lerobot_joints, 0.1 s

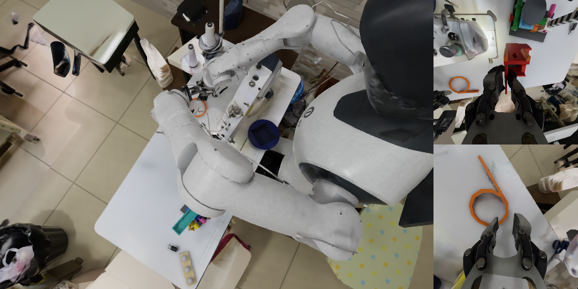R joints -4 -72 -23 -63 -11 5 38, 567 -64 67, 41 21 -88, 75 -63 20, 31. L joints -38 -80 62 -79 115 -29 67, 403 205 225, -30 18 -94, 2 98 18, 5. Camera 237 308 1017, 12 -21 -97, -87 -50 0
{"right_j1.pos": -4.0, "right_j2.pos": -72.4, "right_j3.pos": -22.9, "right_j4.pos": -62.9, "right_j5.pos": -10.8, "right_j6.pos": 4.7, "right_j7.pos": 37.8, "right_grip.pos": 26, "left_j1.pos": -38.3, "left_j2.pos": -80.0, "left_j3.pos": 61.7, "left_j4.pos": -79.4, "left_j5.pos": 115.3, "left_j6.pos": -28.9, "left_j7.pos": 66.6, "left_grip.pos": 4}

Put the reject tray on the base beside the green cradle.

{"right_j1.pos": -4.0, "right_j2.pos": -72.4, "right_j3.pos": -22.9, "right_j4.pos": -62.9, "right_j5.pos": -10.8, "right_j6.pos": 4.7, "right_j7.pos": 37.8, "right_grip.pos": 27, "left_j1.pos": -44.8, "left_j2.pos": -84.2, "left_j3.pos": 62.6, "left_j4.pos": -81.0, "left_j5.pos": 110.7, "left_j6.pos": -40.9, "left_j7.pos": 76.0, "left_grip.pos": 0}
